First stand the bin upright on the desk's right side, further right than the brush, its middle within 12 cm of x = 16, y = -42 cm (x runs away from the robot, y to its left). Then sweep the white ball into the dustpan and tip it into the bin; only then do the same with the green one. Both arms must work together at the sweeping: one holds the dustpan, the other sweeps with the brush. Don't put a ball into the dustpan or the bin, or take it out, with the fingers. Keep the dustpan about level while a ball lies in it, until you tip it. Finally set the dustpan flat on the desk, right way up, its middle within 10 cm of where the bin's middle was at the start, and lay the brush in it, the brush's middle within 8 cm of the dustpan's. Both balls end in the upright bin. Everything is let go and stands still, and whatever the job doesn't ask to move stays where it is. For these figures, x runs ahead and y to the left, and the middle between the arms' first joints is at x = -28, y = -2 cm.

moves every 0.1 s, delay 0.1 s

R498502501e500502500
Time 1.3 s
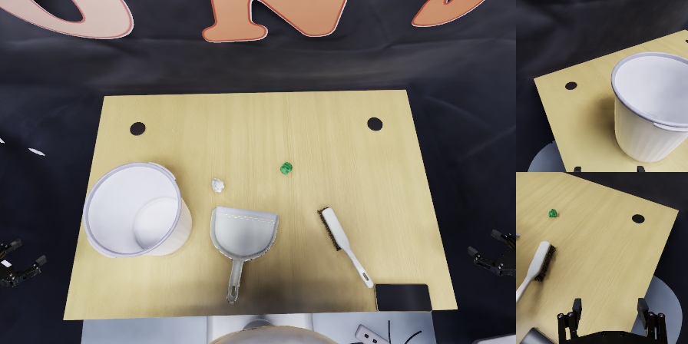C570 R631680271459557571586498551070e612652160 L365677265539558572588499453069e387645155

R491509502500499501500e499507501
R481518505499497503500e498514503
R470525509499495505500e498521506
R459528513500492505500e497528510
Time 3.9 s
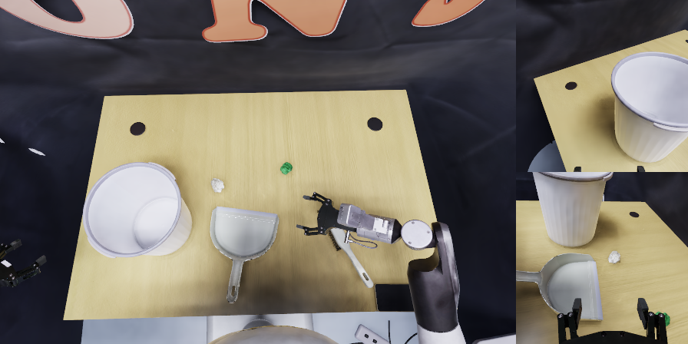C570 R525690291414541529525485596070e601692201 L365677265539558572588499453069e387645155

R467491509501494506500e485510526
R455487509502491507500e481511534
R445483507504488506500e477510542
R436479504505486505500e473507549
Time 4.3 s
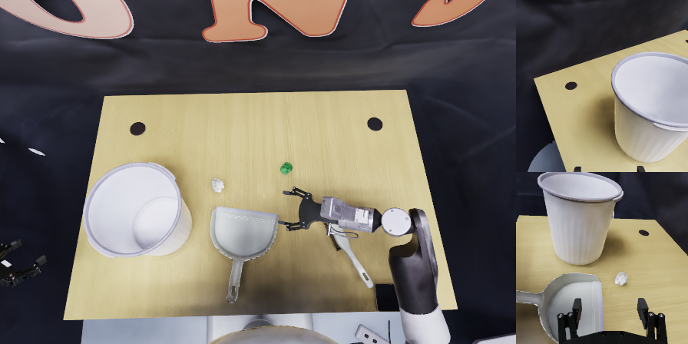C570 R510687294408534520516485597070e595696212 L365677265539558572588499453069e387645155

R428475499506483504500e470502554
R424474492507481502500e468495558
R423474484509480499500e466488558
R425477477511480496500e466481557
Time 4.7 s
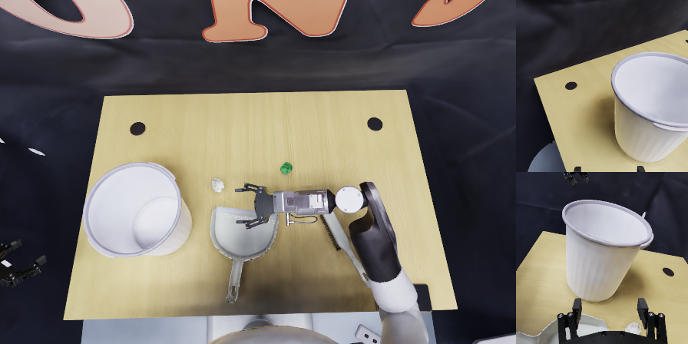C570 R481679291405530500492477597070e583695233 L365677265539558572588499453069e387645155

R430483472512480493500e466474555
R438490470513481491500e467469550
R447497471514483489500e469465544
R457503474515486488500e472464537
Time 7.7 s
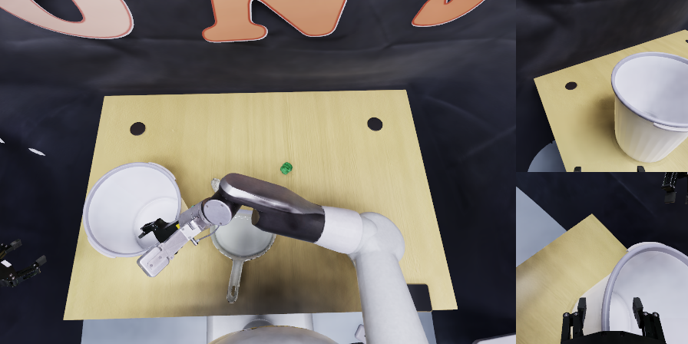C570 R432684268425561475442457569059e557664270 L365677265539558572588499453069e387645155

R497503500
R496503499
R497503499
R499502500
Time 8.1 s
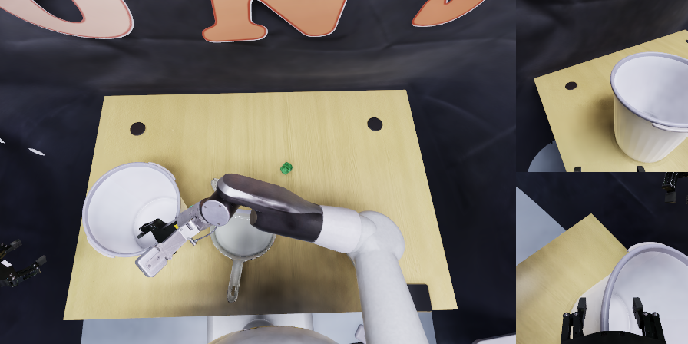C570 R431685268425561475442457569059e556664270 L365677265539558572588499453069e387645155

R500502500
R500502500
R500502500
R500502500
R500502500
hold
R500502500500500500460
R500501500500500500460
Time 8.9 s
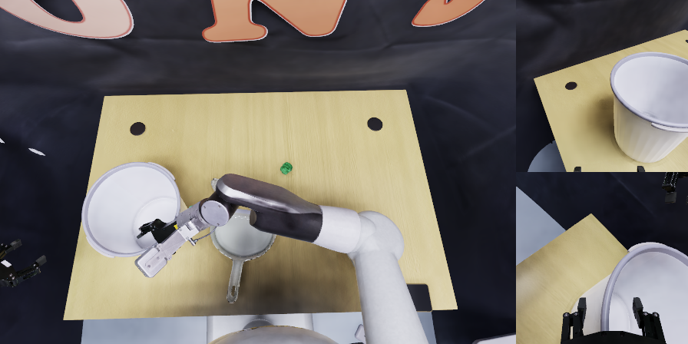C570 R431685268425561475442457569053e556664270 L365677265539558572588499453069e387645155

R500501500500500500460
R500501500500500500472
R500501500500500500485
R500501500500500500485
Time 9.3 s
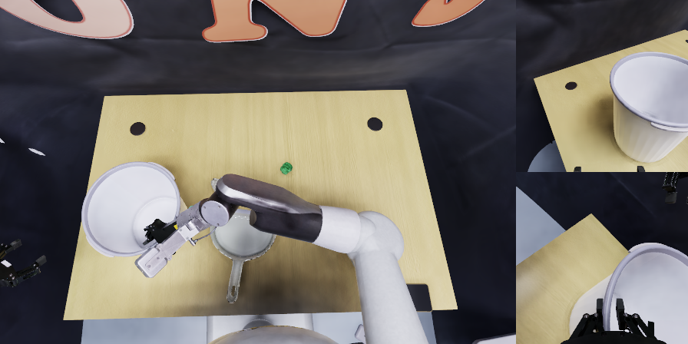C570 R431685268425561475442457569016e556664270 L365677265539558572588499453069e387645155

R500501500500500500485
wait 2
R501491500
R502481500
R508466501500501500490
R512453502501502502490
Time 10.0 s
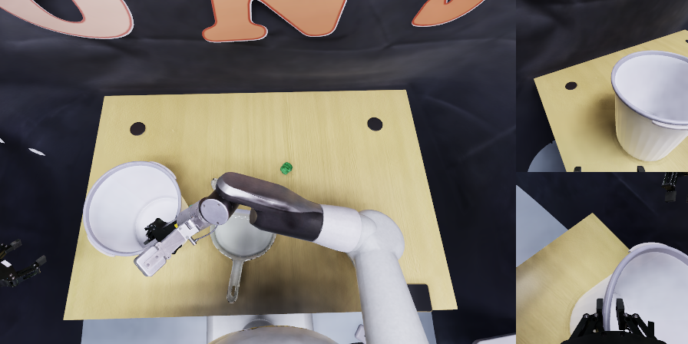C570 R432682268426562475442459570016e557662271 L365677265539558572588499453069e387645155

R516451507502508502490
R518455509502512502490e519481505
R515464507502510502490e516484504
R512472506502507501490
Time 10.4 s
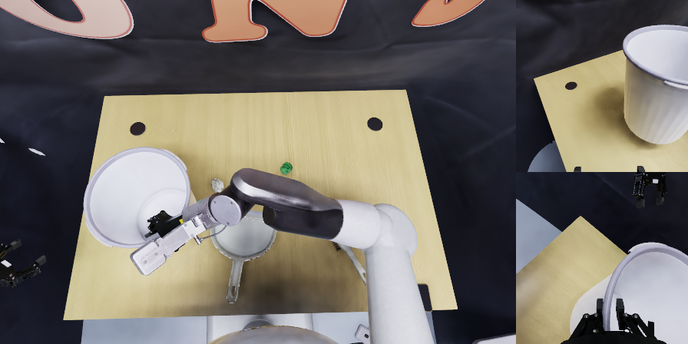C570 R439667271423562484451459577016e562656272 L365677265539558572588499453069e387645155

R505483502501503502490
R501490500
R500494500
R500494500
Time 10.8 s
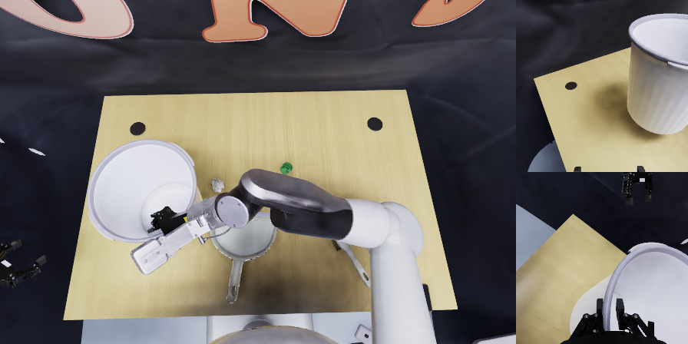C570 R441663272422562488454458578016e564654273 L365677265539558572588499453069e387645155

R499494499
R499494499
R500495499
R500497500
hold
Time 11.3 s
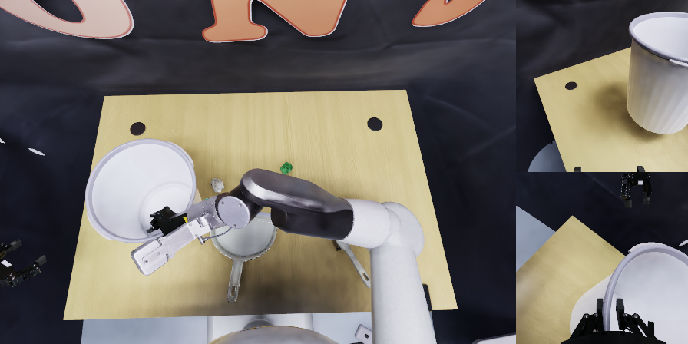C570 R441662272422561488455457578016e564654273 L365677265539558572588499453069e387645155

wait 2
R500500501e500498501
R502501505501502500490e504496501
R504504510501504499490e508493501
R507506515501506499490e513489501
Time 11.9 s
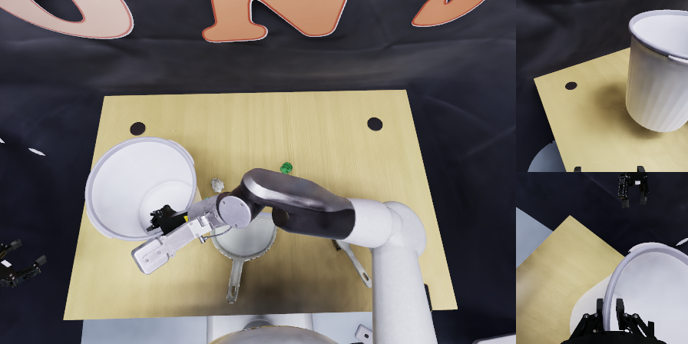C570 R441661273421561490456456579016e565653273 L365677265539558572588499453069e387645155

R510508520501508500490e518486500
R514509527502510500490e522484499
R518510532502512499490e525481498
R523510538502515499490e527479496
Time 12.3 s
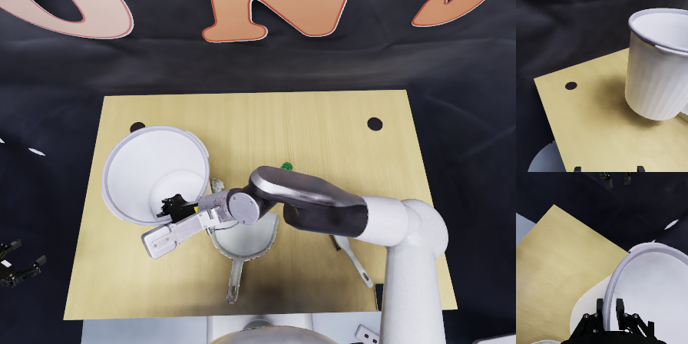C570 R446664284420560503469455584016e575647272 L365677265539558572588499453069e387645155

R529510543502517500490e530477493
R537509549502520500490e533476490
R544508553501522500490e534476487
R553507556501524500490e534476484
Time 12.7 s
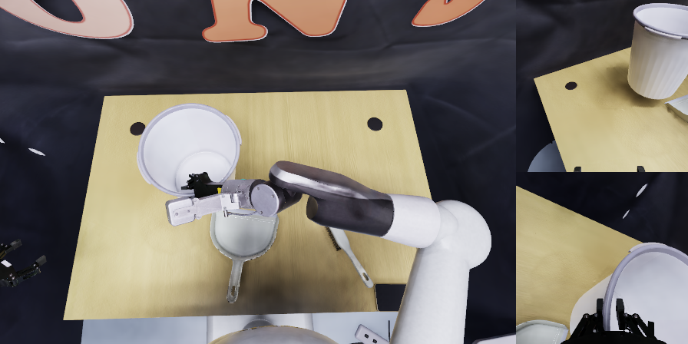C570 R459668303424559525494454588016e587638268 L365677265539558572588499453069e387645155

R561506557502526500490e535477480
R569504556502528500490e534479477
R578503554502529501490e533481475
R586503549501531501490e532483472
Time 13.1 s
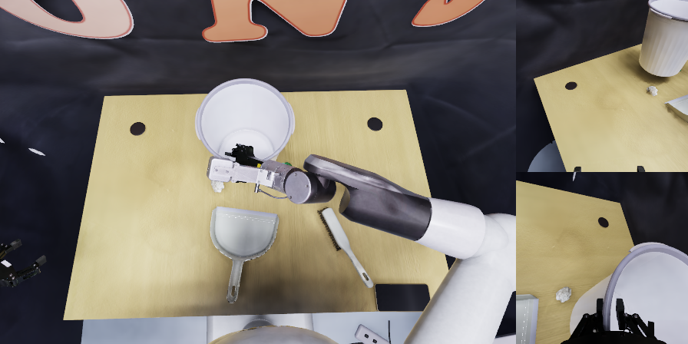C570 R487670325439557554529453583016e600630260 L365677265539558572588499453069e387645155

R591503543501531501490e530486470
R594504534501531500490e528489470
R595504525500531500490e525492469
R592506515499529500490e523494469
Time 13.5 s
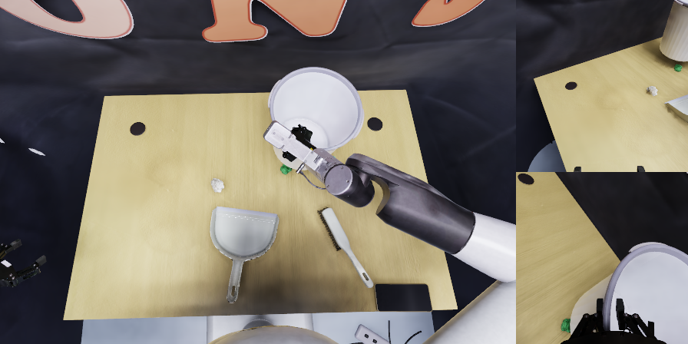C570 R524672340468557576564454561016e612625248 L365677265539558572588499453069e387645155

R588508507498527500490e520497470
R582509500498525501490e518499471
R573509494498523501490e515501474
R563509490498520500490e512503477
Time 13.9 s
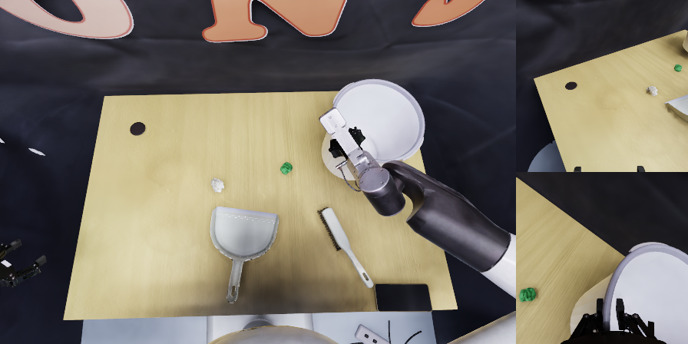C570 R558676340497559580583456535016e619624237 L365677265539558572588499453069e387645155

R552509488497517500490e510503481
R541509488497514500490e507503485
R529507491498509500490e505502489
R517505494499505500490e503501493
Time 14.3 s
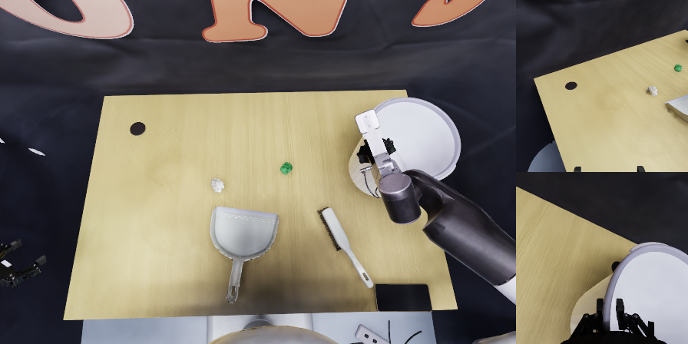C570 R574679336512562578588457520016e622625231 L365677265539558572588499453069e387645155

R507502498e501501497
hold
hold
hold
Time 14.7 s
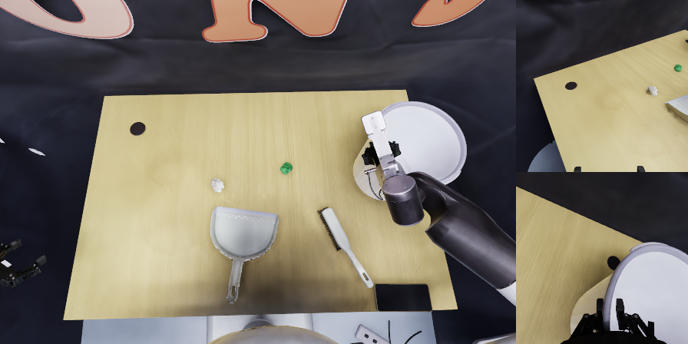C570 R577680335514562577589458518016e623625230 L365677265539558572588499453069e387645155

hold
R501503500 L500500500500500500473
R501505500 L500500500500500500473
R501506500 L500500500500500500483
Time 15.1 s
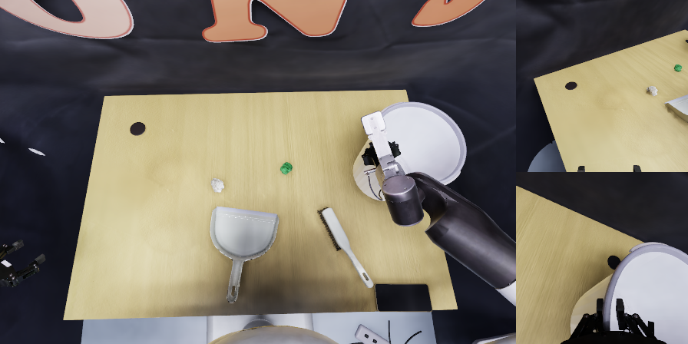C570 R577680335514562577589458518016e623625230 L365677265539558572588499453053e387645155

R501506500
R500506500
R500505500
R501505500
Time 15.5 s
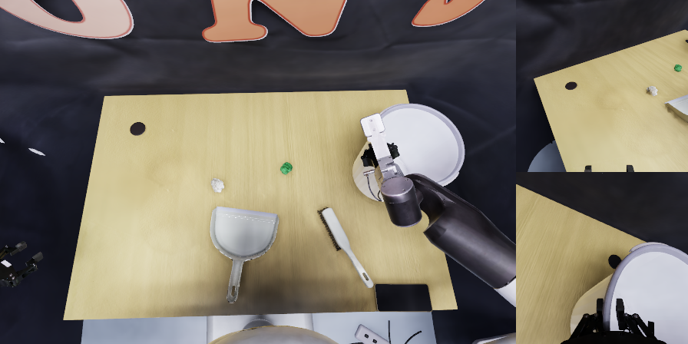C570 R577682335514562577589458518016e623626230 L365677265539558572588499453043e387645155

R501505500
R500505500
R500505500
R500505501
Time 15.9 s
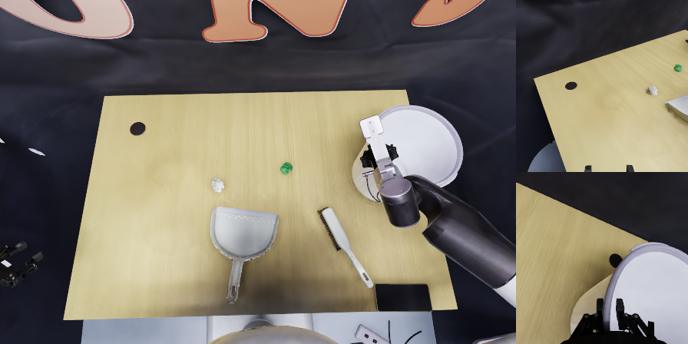C570 R577684335514562577589458518016e623626230 L365677265539558572588499453043e387645155

R501506501
R501506500
R501504500
R500502500
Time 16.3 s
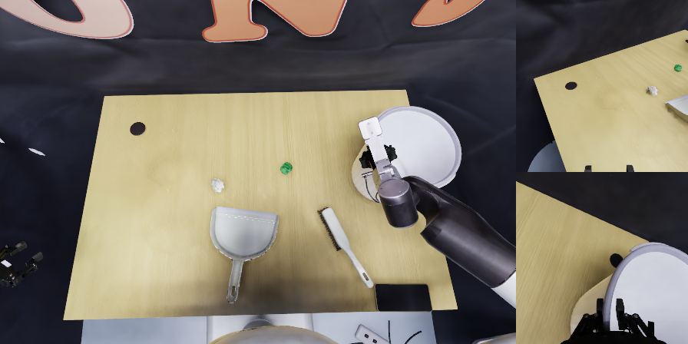C570 R577685335514562577589457518016e623626231 L365677265539558572588499453043e387645155

hold
R501502500
R501502500
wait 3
L501501500e500501500
L503504501e500503501
L506508503500502499500e500505502
L509512504500503499500e499508504
L512515506500504499500e499511505
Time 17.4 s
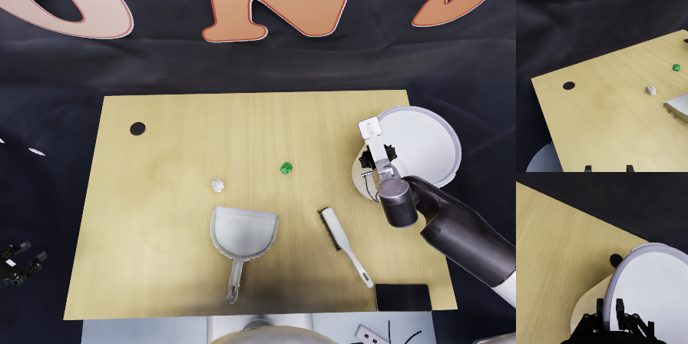C570 R577686336515562577589457518016e623626231 L367679265541558571587498451043e387646155

L517518507501505499500e499514506
L521520509501506498500e499516507
L525522511501507498500e499518509
L529523513501508499500e499519511
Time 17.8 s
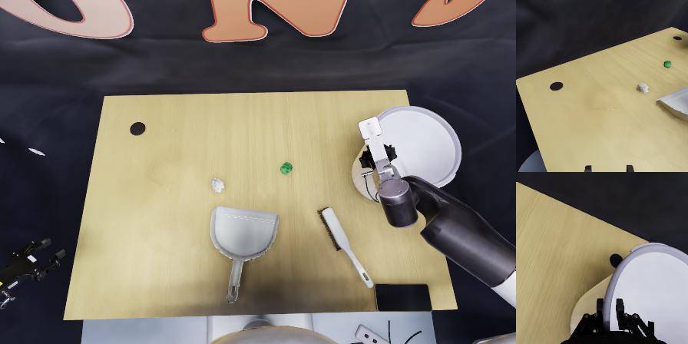C570 R577686336515562577589457518016e623626231 L375689268548556567583497444043e387653158

L534523515501510499500e499520513
L538523517502511499500e498521516
L543521518503512499500e499522518
L546520519503513499500e499522520
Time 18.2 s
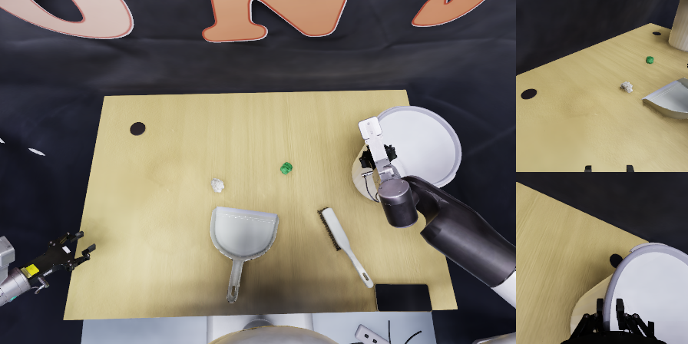C570 R577686336515562577589457518016e623626231 L388698274556555561575497434043e386660163

L550518520503515500500e498521523
L554516520504516501500e498521525
L557513518505517502500e499520526
L558511517506518503500e499518528
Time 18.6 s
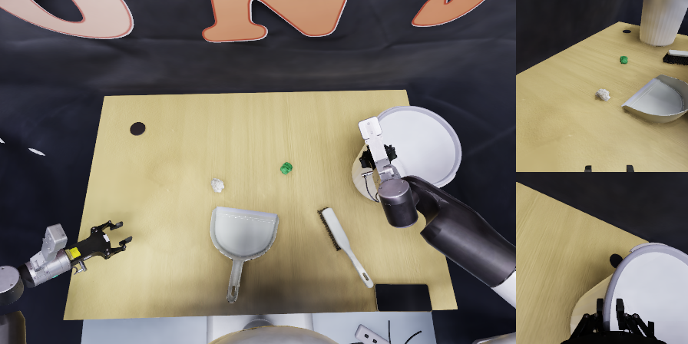C570 R577686336515562577589457518016e623626231 L411707282569554549557502418043e386669174

L559508516507520503500e498516531
L559506514507520504500e498514533
L559505510508521506500e499511534
L557503507509521507500e499509534
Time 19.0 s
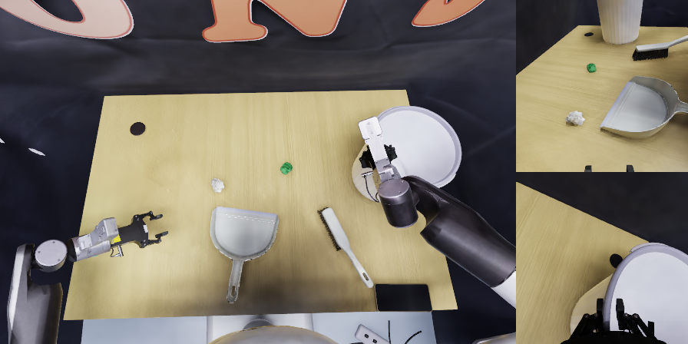C570 R577686336515562577589457518016e623626231 L435712287577555532530513406043e385675186

L554502505509521507500e499506535
L551502502510522508500e498503537
L547502500510522510500e498500537
L542502498510522510500e499497536
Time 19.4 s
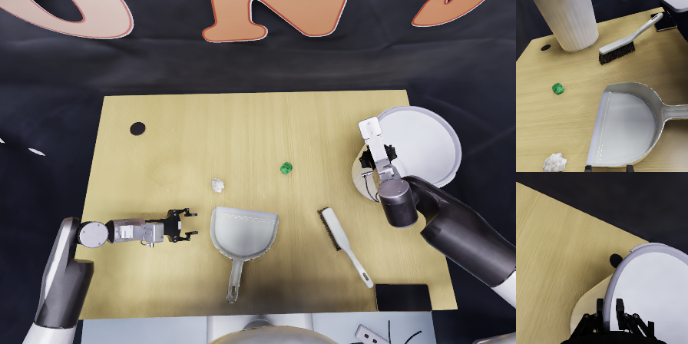C570 R577686336515562577589457518016e623626231 L456714287577562516498527404043e385677200

L537502496511522511500e499494535
L530505494511521512500e498491533
L525505493511520512500e498489531
L519507494511520512500e499487530
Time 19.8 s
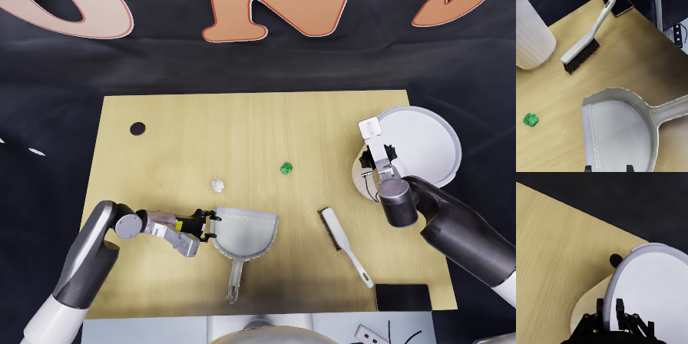C570 R577686336515562577589457518016e623626231 L467717285570571505468537413043e384674212

L514507494510519512500e499486528
L508508494510518513500e499484526
L503508495510517513500e499483524
L499508496509516513500e499482522
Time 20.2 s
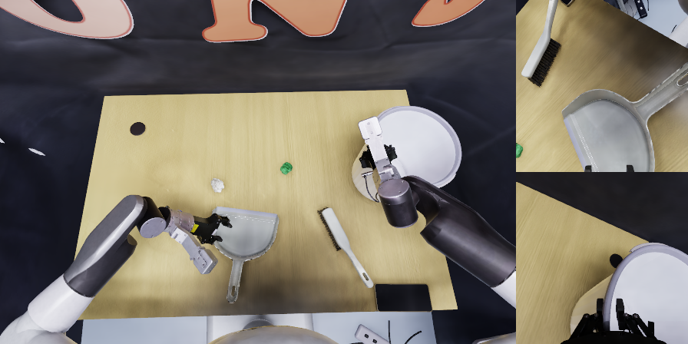C570 R577686336515562577589457518016e623626231 L472721282556583499440540431043e384669223

L495508498509515513500e499481520
L492508499508514512500e499481517
L490507499507513512500e499482515
L488506500507512511500e499483513
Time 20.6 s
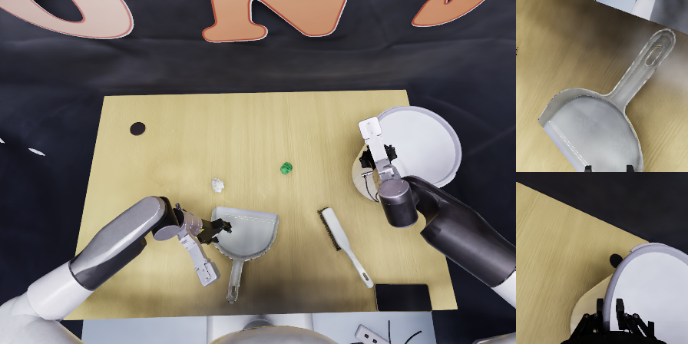C570 R577686336515562577589457518016e623626231 L470725281539592499420534450043e383662230

L487505501506511510500e499483510
L486505502505509510500e499484509
L487503502505508509500e499486507
L488502501504507507500e499487505
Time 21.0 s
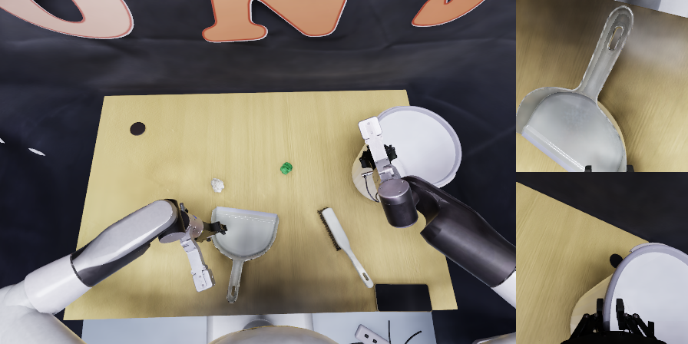C570 R577686336515562577589457518016e623626231 L464727281525597502410524465043e383655235

L489502501503506506500e499489504
L491501502503504505500e499492503
L494501501502503504500e499494502
L496501500e499496501
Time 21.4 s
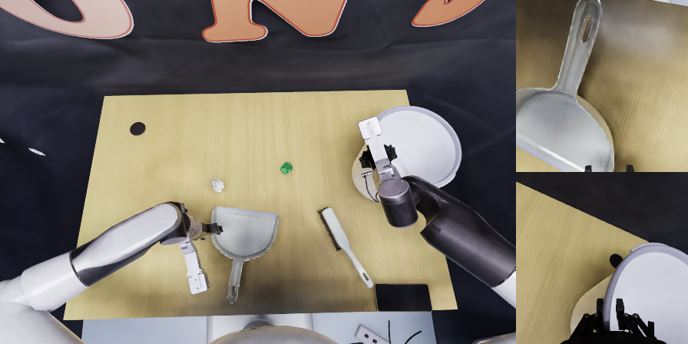C570 R577686336515562577589457518016e623626231 L460728282517598504405518473043e383652237

L498500501e499498500
hold
hold
hold
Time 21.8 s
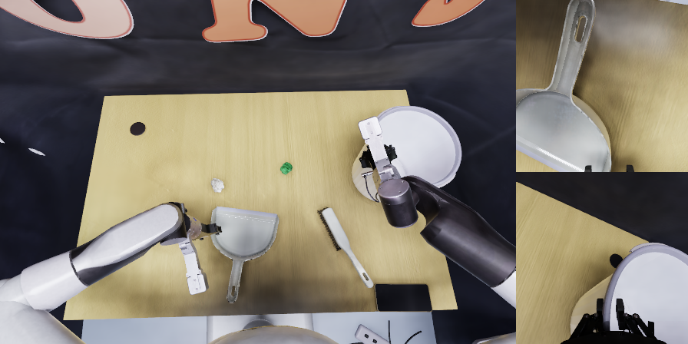C570 R577686336515562577589457518016e623626231 L460728282516599504405517474043e383651237

hold
R500501499500500500538 L500505500
R500501499500500500538 L501509500
R499501499499500500530 L501511499
R499501499499500500511 L501509499e501493505
L501509499e501491506
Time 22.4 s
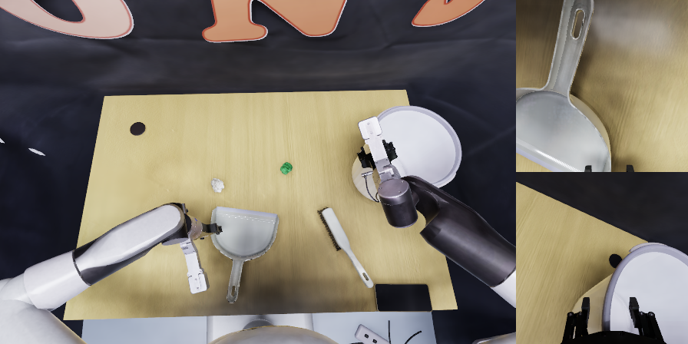C570 R577686336515562577589457517050e623626231 L460731282517599505405517474043e383651237

L500506502
L501506501
L501506500
L501507499
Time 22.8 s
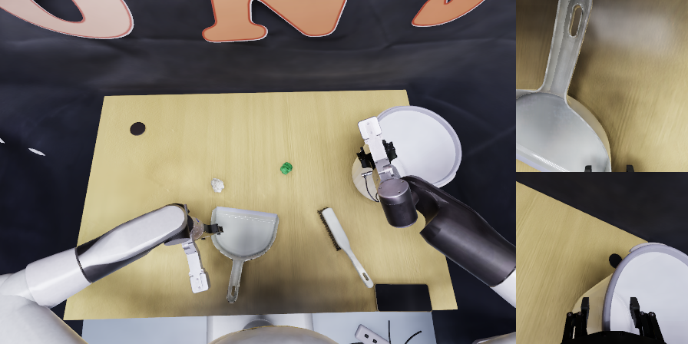C570 R577686336515562577588457517051e623626231 L460734282516599505405517474043e384650239

L501507499e501493505
L501506499e501491505
L499503502
L500504501
